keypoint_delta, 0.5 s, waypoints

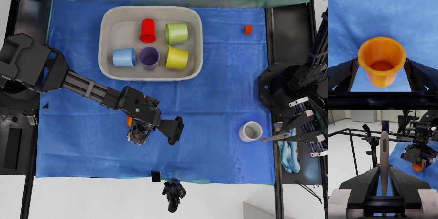R 307 651 72, -95 0 -31, -31 -1 95, 11. L -86 865 145, -27 96 10, -32 1 -95, 66. Camera 896, 0 98 21, 100 0 0

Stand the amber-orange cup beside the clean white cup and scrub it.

R500500500497500511503500490 L500504499514500554480500451
